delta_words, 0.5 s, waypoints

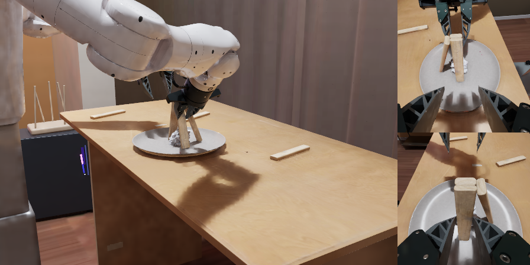R -45 279 1142, -34 73 60, 87 -1 50, 24. L -114 241 1256, 31 77 -55, -90 5 -44, 50. Camera 370, 0 27 96, 100 1 0

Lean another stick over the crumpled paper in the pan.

R right 0 tipaway 0 close 24 L left 91 up 12 away 102 tipaway 25 cw 22 tipright 3 open 1
